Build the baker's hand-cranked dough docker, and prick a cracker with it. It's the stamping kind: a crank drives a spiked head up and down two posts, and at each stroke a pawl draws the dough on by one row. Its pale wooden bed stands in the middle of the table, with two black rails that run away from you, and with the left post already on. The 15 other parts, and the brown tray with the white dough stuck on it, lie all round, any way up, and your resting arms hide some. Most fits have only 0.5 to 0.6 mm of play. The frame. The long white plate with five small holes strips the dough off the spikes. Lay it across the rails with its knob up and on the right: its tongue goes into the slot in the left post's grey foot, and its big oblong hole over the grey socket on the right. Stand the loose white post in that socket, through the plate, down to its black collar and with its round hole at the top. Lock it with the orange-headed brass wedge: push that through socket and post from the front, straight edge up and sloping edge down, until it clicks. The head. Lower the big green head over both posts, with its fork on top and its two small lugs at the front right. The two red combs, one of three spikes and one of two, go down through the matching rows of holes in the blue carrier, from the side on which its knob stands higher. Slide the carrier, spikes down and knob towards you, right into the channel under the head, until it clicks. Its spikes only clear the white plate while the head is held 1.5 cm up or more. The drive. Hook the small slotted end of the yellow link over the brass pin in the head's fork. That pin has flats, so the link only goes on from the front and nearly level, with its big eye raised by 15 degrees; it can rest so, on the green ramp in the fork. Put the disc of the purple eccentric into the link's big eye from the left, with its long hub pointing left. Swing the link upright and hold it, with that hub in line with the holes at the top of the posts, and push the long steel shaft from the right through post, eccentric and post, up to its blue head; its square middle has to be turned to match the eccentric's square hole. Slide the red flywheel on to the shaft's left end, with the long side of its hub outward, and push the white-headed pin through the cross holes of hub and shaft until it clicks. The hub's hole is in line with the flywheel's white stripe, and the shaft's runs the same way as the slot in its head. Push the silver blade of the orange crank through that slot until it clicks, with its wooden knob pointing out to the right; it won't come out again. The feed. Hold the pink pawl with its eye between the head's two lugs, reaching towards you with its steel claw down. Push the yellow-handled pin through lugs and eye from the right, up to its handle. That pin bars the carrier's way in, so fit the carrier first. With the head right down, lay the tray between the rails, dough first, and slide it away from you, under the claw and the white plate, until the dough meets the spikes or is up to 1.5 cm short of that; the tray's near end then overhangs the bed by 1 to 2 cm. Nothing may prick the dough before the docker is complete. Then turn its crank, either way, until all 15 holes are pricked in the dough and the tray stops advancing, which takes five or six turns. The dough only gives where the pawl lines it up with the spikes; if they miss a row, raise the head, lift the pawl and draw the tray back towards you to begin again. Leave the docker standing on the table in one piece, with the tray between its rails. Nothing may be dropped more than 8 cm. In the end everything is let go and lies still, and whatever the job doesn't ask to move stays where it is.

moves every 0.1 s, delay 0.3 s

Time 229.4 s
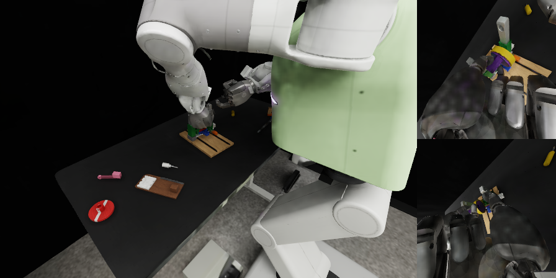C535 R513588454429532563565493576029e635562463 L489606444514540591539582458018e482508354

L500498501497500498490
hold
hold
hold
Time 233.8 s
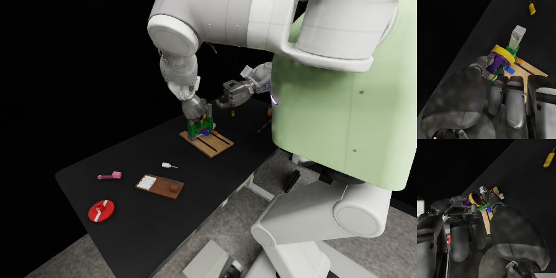C535 R512588454429531563564491576029e635561464 L483603451518551584548570447018e485506364

R496499499512494501500e497495506
R496498499514494501500e496495507
R496498498515493501500e495494508
R496499498516492501500e495493508
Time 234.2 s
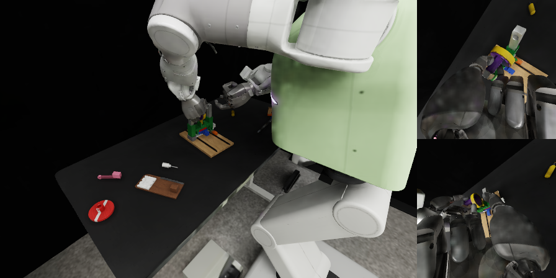C535 R511587454425522562560482578029e633560465 L483603451518551584548570447018e485506364

R496499498518491501500e495493509
R496499497519491501500e494492509
R497500496520490501500e494491510
R498501496522489500500e495490510
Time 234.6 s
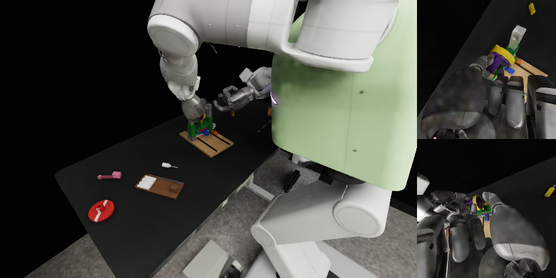C535 R509587453418506557551464578029e631557469 L483603451518551584548570447018e485506364

R499502496523488500500e495489510
R500503496524488500500e495488510
R501504497525487500500e495487510
R503506497526487500500e496487510
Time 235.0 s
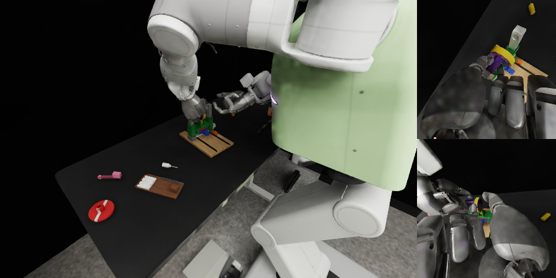C535 R508587451410489542540440570029e629553473 L483603451518551584548570447018e485506364

R505508498526487499500e496486510
R506510499527486498500e497485510
R508512500528485498500e497485510
R511514501528485498500e498484509
